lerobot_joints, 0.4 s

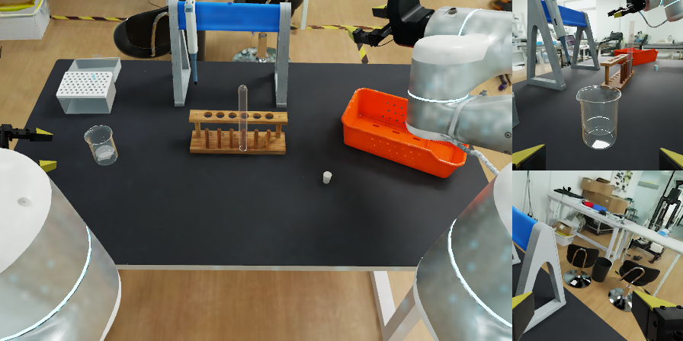R joints -83 66 -26 106 -3 98 -21, 948 -252 273, 75 56 -35, 64 -74 20, 85. L joints 82 88 40 76 10 23 37, 721 470 75, 33 -87 -38, -93 -35 0, 85. Camera 40 21 820, 64 -2 -77, -1 -100 2
{"right_j1.pos": -82.6, "right_j2.pos": 65.8, "right_j3.pos": -25.5, "right_j4.pos": 106.3, "right_j5.pos": -2.5, "right_j6.pos": 97.9, "right_j7.pos": -21.2, "right_grip.pos": 100, "left_j1.pos": 81.7, "left_j2.pos": 88.4, "left_j3.pos": 39.7, "left_j4.pos": 75.7, "left_j5.pos": 9.9, "left_j6.pos": 22.6, "left_j7.pos": 36.5, "left_grip.pos": 100}

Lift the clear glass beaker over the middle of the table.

{"right_j1.pos": -82.6, "right_j2.pos": 65.8, "right_j3.pos": -25.5, "right_j4.pos": 106.3, "right_j5.pos": -2.5, "right_j6.pos": 97.9, "right_j7.pos": -21.2, "right_grip.pos": 100, "left_j1.pos": 77.4, "left_j2.pos": 84.6, "left_j3.pos": 40.3, "left_j4.pos": 78.4, "left_j5.pos": 11.1, "left_j6.pos": 30.5, "left_j7.pos": 35.5, "left_grip.pos": 100}
